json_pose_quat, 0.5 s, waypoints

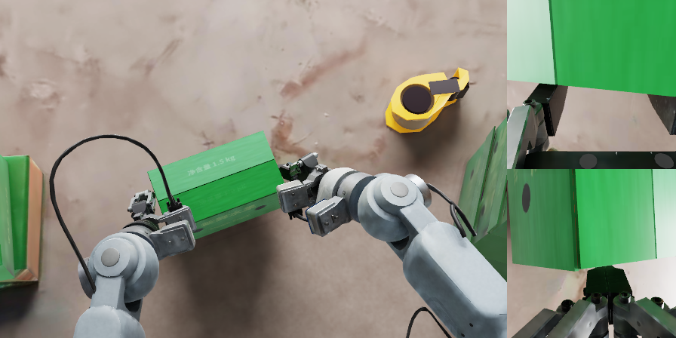R 500 -114 122, 60 36 -72, 76 2 65, 0. L 492 112 115, 46 -20 -87, -89 -3 -46, 60. Camera 114 63 1441, 29 -10 -95, -32 -95 0
{"right": {"position": [0.500, -0.114, 0.122], "rotation": [0.120, 0.601, 0.705, 0.357], "gripper": 0.000}, "left": {"position": [0.492, 0.112, 0.115], "rotation": [0.098, -0.677, 0.688, -0.240], "gripper": 0.060}}

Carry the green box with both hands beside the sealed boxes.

{"right": {"position": [0.546, -0.034, 0.132], "rotation": [0.078, 0.579, 0.706, 0.400]}, "left": {"position": [0.545, 0.134, 0.124], "rotation": [0.076, -0.657, 0.703, -0.262]}}
